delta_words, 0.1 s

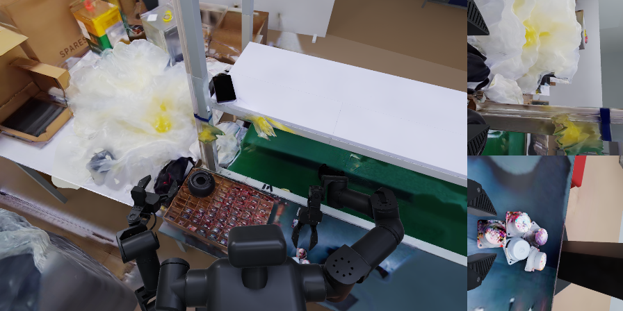R 277 1262 387, -13 74 -66, -98 0 19, 52. L -323 1049 625, 21 26 94, 97 3 -23, 108. Camera 1299, -2 82 57, 100 2 0

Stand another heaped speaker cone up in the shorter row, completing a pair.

R down 11 near 11 tipaway 0 open 1
